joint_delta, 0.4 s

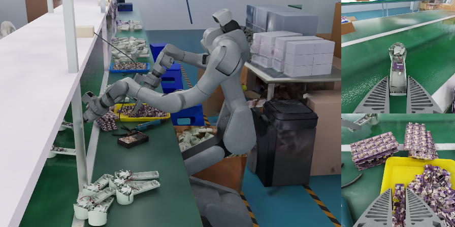R joints -103 -49 36 -133 106 -72 -50, 251 -379 57, 51 0 -86, 0 -100 0, 33. L joints 38 -15 28 -71 -3 56 0, 547 -180 50, 64 -41 -65, -54 -84 1, 46. Base. Camera 250 1779 822, -9 -94 -34, -100 9 0

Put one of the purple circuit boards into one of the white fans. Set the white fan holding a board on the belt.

R478419491531528563508502 L484514517554467450516455 B500500500
